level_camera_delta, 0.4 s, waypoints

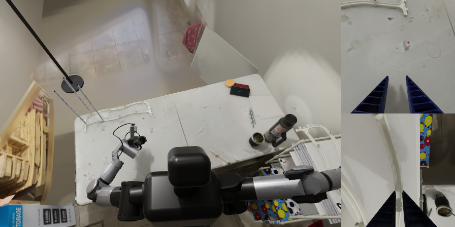R 837 1085 199, 27 96 7, -96 28 -7, 13. L -241 1306 505, 10 80 59, 98 -17 6, 34. Camera 1447, -2 88 47, 100 2 0

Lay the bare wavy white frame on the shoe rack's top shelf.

R502506497499500499497 L500500500500500500501
